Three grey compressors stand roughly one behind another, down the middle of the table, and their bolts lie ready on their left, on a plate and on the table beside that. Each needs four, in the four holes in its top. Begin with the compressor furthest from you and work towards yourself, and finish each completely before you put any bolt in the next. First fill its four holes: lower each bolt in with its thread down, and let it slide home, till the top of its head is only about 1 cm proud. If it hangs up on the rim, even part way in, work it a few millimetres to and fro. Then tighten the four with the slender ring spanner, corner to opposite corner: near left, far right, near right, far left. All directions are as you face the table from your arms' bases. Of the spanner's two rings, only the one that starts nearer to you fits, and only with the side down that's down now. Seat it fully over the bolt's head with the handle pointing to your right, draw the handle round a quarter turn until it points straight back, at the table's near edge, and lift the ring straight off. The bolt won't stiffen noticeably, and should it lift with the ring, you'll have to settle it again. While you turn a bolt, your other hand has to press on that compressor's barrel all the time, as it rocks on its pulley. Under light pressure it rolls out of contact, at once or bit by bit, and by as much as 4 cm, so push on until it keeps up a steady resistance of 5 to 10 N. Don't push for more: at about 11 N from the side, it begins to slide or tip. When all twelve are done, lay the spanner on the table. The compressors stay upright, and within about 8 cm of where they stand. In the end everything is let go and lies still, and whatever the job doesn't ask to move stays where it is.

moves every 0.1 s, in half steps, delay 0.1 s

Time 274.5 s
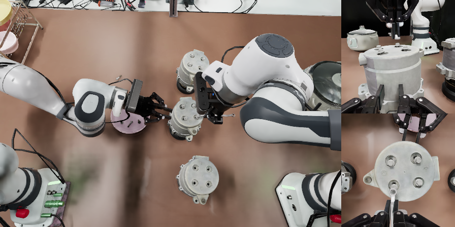C568 R534660310483598497495502600007e634543250 L504675317595526481481499402027e339626324

R486520504
R489514503
R489508503
R489506503
R490504501
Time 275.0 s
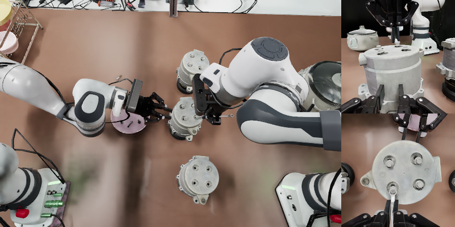C568 R533662310483599497495502600007e632543251 L504675317595526481481499402027e339626324

R490504501
R492504502
R492504502
R492504502 L497498498
R492504502
R492504502
R491504504
R491504504 L497498498
R491502504 L497498498
R492500502 L497498498
R494500503 L497498498
R494500503 L497498498
R494500503 L497498498
R494500503 L497498498
R494500503 L497498498
R495500501 L497498498
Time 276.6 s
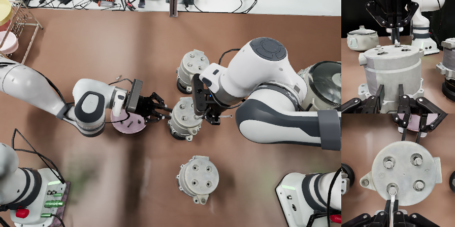C568 R533662310483598497495502600007e632543252 L504675317595526481481499402027e339626324

R495502501 L494498499
L494498499
L494498499
L494498499
L494498499
R501504498498510499493 L495500497
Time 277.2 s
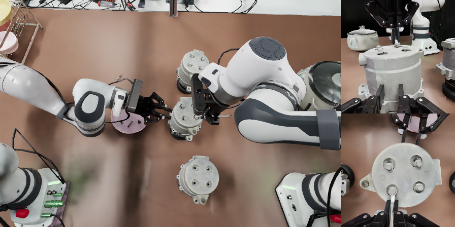C568 R532662310483598497495502600007e631543252 L504675317595525481481499402027e339626324

R500504496497520498493 L495500497
R501504491495538497493 L495500497
R501504487493554496493 L497500498
R501504482492568498493 L497500498
R501504479491576495493 L498502496
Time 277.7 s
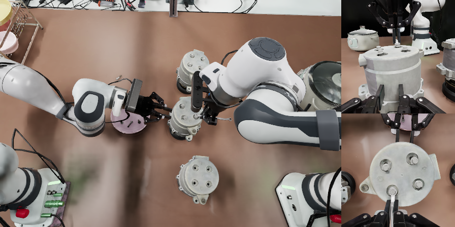C568 R532662310482598497512505599007e631543252 L503675317595525482481499402027e339626324

R502504478491582495493 L499502495
R502504478491584495493 L499502495
R502506478491586495493 L500502493
R501504479494586494493 L500502493
R499504481494586494493 L501502494
